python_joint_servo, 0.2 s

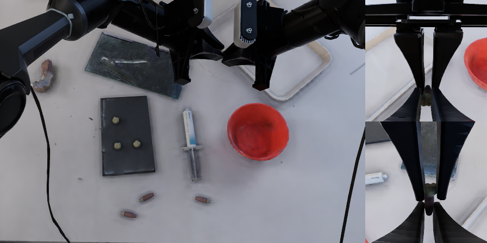R joints 0 116 -80 45 58 -106, 403 -109 104, 9 60 -79, 100 -6 7, 8. L joints -30 129 -97 -68 52 107, 404 -79 121, 4 -81 -59, -99 3 -11, 10. Camera 4 8 704, 41 -5 -91, 2 -100 6
right.servo_j([-0.001, 2.017, -1.401, 0.786, 1.007, -1.848])
right.gripper.move(0.008)
left.servo_j([-0.524, 2.246, -1.699, -1.181, 0.914, 1.868])
left.gripper.move(0.010)

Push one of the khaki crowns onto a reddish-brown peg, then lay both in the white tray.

right.servo_j([0.003, 2.020, -1.407, 0.784, 1.018, -1.850])
right.gripper.move(0.000)
left.servo_j([-0.520, 2.252, -1.704, -1.167, 0.932, 1.855])
left.gripper.move(0.004)
